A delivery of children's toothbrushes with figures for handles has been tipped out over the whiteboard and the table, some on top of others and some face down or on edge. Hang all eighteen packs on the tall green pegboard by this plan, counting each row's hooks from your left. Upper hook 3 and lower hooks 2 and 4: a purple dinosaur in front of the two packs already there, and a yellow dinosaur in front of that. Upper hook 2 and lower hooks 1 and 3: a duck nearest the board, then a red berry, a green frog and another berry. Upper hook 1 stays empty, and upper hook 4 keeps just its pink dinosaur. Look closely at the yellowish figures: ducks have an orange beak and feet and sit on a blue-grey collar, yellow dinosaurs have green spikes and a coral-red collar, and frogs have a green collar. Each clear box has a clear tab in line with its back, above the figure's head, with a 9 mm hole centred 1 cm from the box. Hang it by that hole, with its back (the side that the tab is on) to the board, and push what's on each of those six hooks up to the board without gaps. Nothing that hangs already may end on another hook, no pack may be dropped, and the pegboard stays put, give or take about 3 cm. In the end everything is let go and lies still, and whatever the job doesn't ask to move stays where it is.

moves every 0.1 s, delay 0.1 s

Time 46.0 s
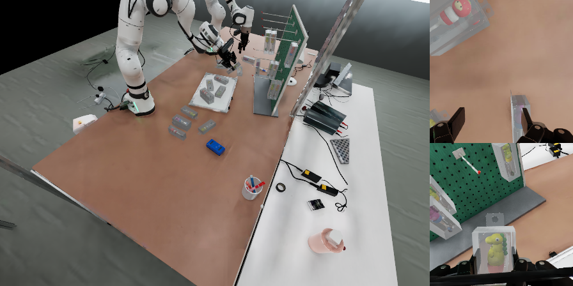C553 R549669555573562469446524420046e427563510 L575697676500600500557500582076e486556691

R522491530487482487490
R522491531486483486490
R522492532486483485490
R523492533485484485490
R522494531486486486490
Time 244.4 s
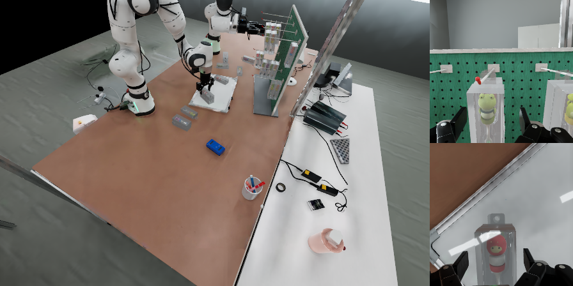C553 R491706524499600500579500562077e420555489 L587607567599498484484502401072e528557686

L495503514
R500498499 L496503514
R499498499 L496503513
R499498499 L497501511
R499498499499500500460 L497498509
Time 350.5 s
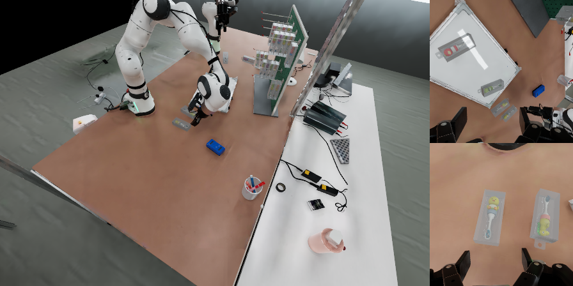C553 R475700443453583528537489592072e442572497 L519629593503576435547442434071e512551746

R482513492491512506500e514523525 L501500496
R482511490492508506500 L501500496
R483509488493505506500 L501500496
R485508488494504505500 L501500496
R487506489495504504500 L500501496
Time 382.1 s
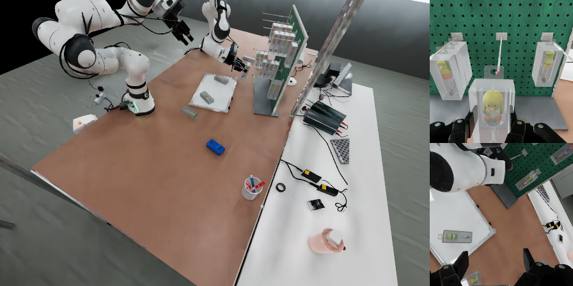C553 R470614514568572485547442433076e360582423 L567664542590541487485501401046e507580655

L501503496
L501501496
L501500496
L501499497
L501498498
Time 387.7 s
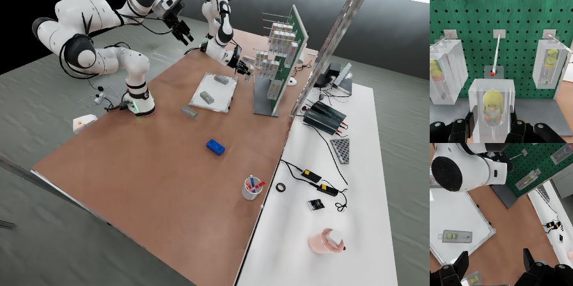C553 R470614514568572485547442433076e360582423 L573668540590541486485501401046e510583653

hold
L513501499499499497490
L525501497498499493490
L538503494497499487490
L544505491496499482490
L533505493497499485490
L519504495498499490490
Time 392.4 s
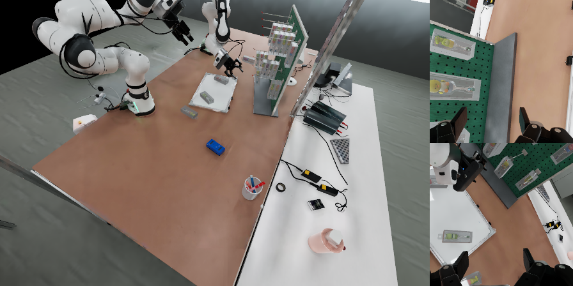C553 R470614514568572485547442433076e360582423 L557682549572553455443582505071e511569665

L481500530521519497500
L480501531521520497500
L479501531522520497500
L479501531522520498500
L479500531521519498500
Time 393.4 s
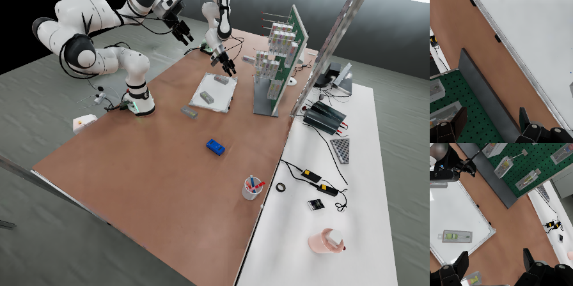C553 R470614514568572485547442433076e360582423 L546688559559567455473569567071e512564671

L477501535522518501500
L476501534521518501500
L477500534521518501500
L477500534520518502500
L476501534520519502500
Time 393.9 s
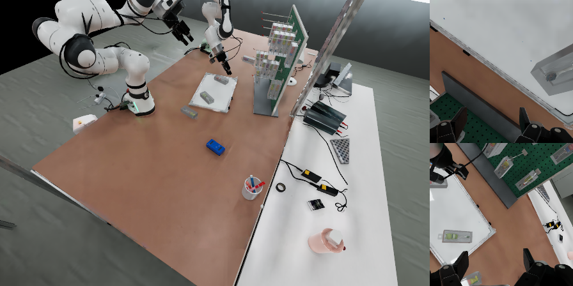C553 R470614514568572485547442433076e360582423 L540691565553576461494549587071e513562673

L476500534520519503500
L476500534520519503500
L477500533519520504500
L477500532518521504500
L478500532517521504500
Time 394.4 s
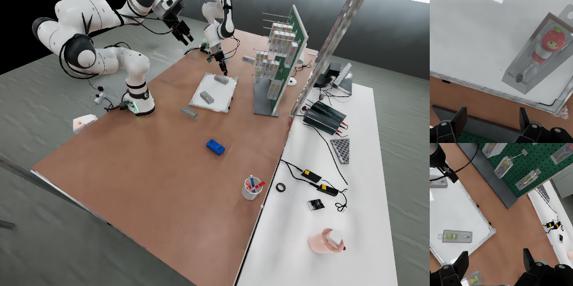C553 R470614514568572485547442433076e360582423 L533694571545584470518525595071e513561675

L480500531515520504500
L483497527511515504500
L485497524509514505500
L487496523508513505500
L487496522508513505500
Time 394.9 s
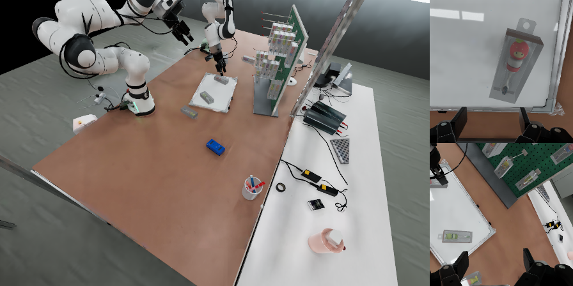C553 R470614514568572485547442433076e360582423 L529697575538589475539508592071e515560676

L489495521506510504500
L490496519506511504500
L491497518506513504500
L491499517507514505500
L493498516505510505500
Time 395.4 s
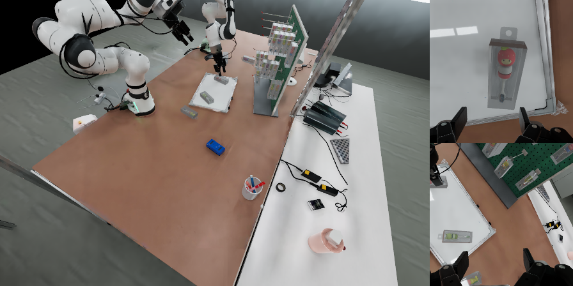C553 R470614514568572485547442433076e360582423 L527699577534591478554501584071e516560676

L494497515503506505500
L494496513501502504500
L493495513500501504500
L492495512500500504500
L493495512500500504500
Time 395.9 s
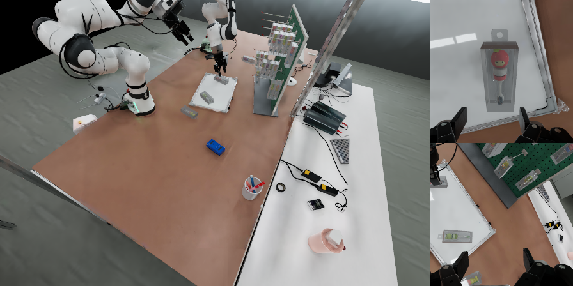C553 R470614514568572485547442433076e360582423 L527700578531593479559499581071e517560677

L495494512
L498492510
L500492507
L500494503
L500497501
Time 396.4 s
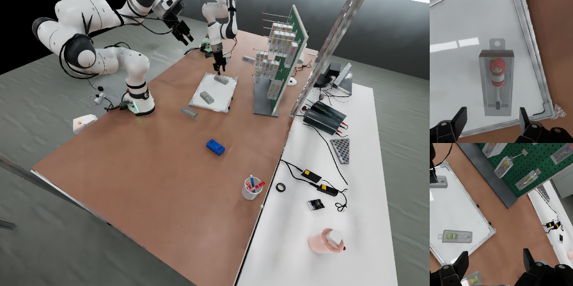C553 R470614514568572485547442433076e360582423 L525698581528594479559500581071e517559679

hold
L500503498
L500504498
L500504498
L500504497
L500504497
L500504497
L500503497
L500503497
L500503497
L500502497
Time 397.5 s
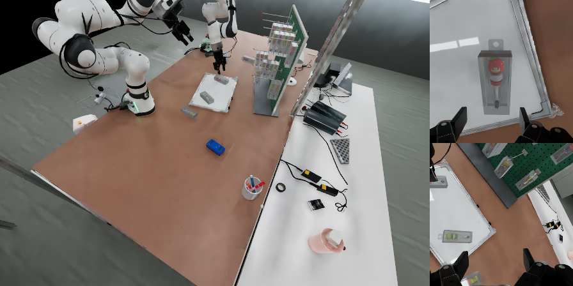C553 R470614514568572485547442433076e360582423 L525698582528594479559500581071e517558680

L500501496
L500500496
L500500497
hold
hold
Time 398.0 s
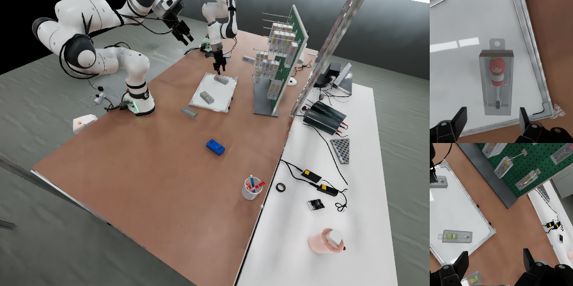C553 R470614514568572485547442433076e360582423 L525698581528594479559501581071e517559679

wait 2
L503512500
L505523500
L507528499
L509530496
L508527493
L507521492
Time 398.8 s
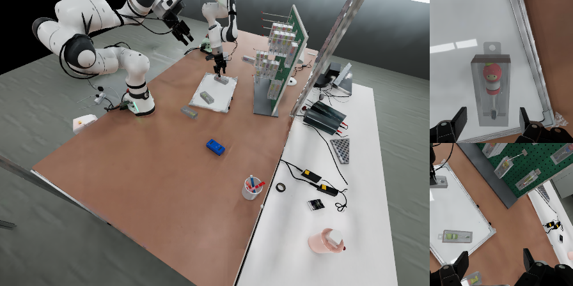C553 R470614514568572485547442433076e360582423 L527705582528594481559499581071e518561675

L506516492
L505512493
L504509494
L503506495
L503506495
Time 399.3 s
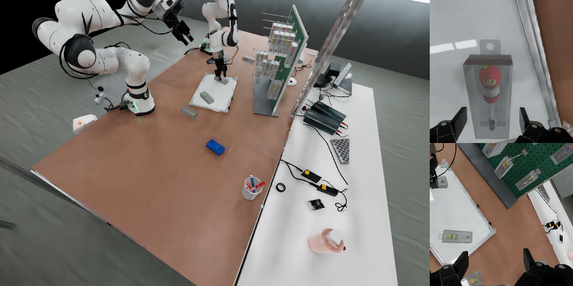C553 R470614514568572485547442433076e360582423 L528712581528594481559499581071e519565670

L503507495
L503507496
L503506496
L502504497
L501501497
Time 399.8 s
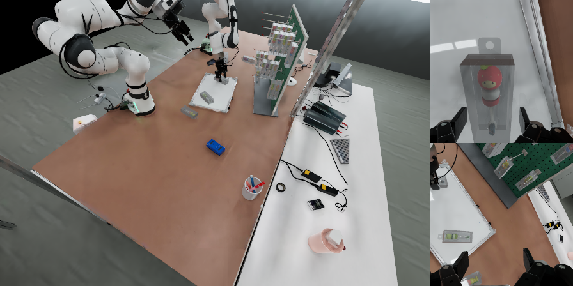C553 R470614514568572485547442433076e360582423 L529714580528594481559499581071e520567668

L501500497
L501499498
L501499498
hold
hold
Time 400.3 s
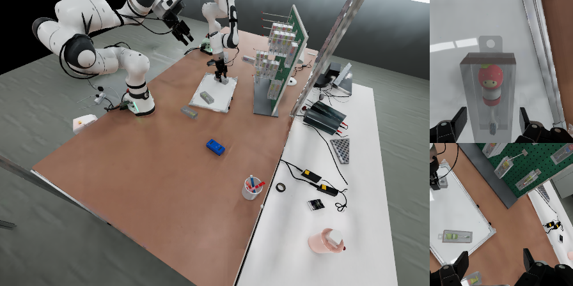C553 R470614514568572485547442433076e360582423 L529714579528594479559500581071e520567668

L500500500500500499460
L500500501500500500460
L500500501500500500460
L501500501500500500460
L501501502500499500460
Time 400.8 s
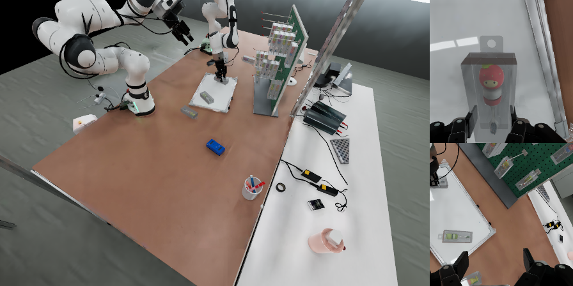C553 R470614514568572485547442433076e360582423 L529714579528593479559500581046e519567668

L501501502500499500460
L501501502500500500460
hold
hold
L500501502
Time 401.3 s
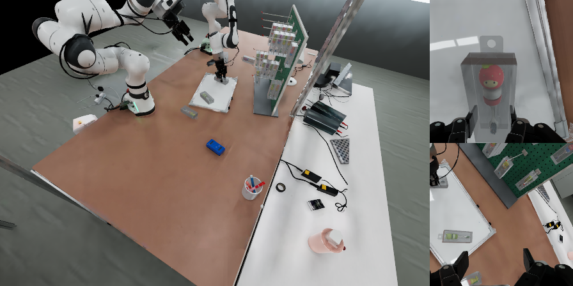C553 R470614514568572485547442433076e360582423 L529714579529593478559501581046e519567668

L499501502
L499501502
L499501502
L499501502
L499501502
L499501502
L499501502
L499501502
L499501502
L499501502
L499501502
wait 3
L499486501
L499471501
L501458503498492500490
L505446504495484500490
L511442507492478499490
L515443510491475499490
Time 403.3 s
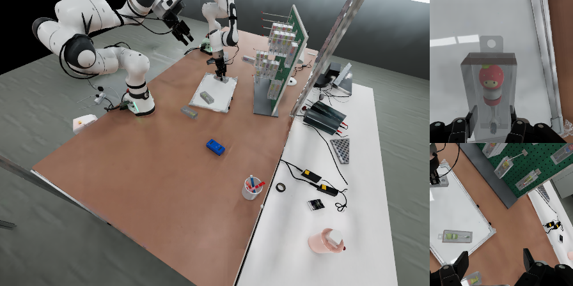C553 R470614514568572485547442433076e360582423 L529709579529593478553503585046e519565671

L516449514490474500490
L516455515489474501490
L517461515488474501490
L519464515488474500490
L520466514487474500490
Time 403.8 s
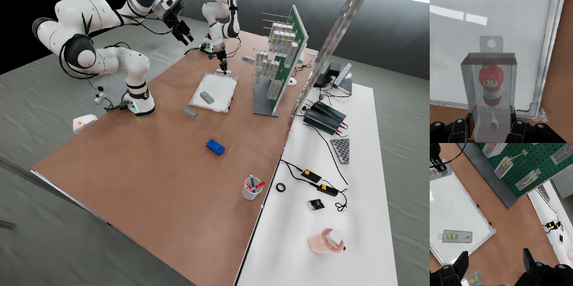C553 R470614514568572485547442433076e360582423 L534697582535591477523516596046e517558680

L520466513487475499490
L521467512486476499490
L521467512486476499490
L521468512485476499490
L520468512485476500490
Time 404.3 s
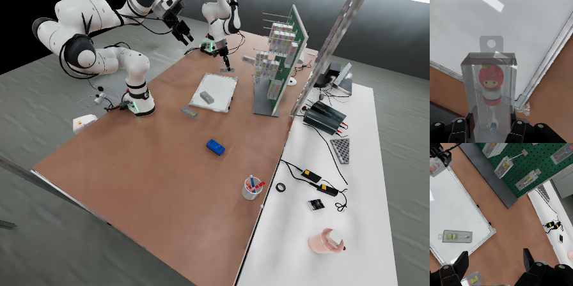C553 R470614514568572485547442433076e360582423 L540692586540588475491531595046e516555686

L520469512485477500490
L519469512484477499490
L519470511484477499490
L519470511484476499490
L518471510484477500490
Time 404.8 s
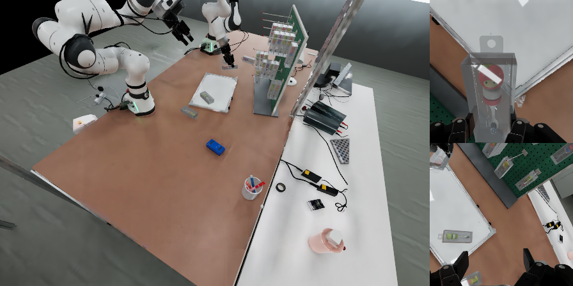C553 R470614514568572485547442433076e360582423 L546688591545585472463546580046e516553691

L518471510484477499490
L518472510484477499490
L518472510484477499490
L517472509483477499490
L517472509483477499490
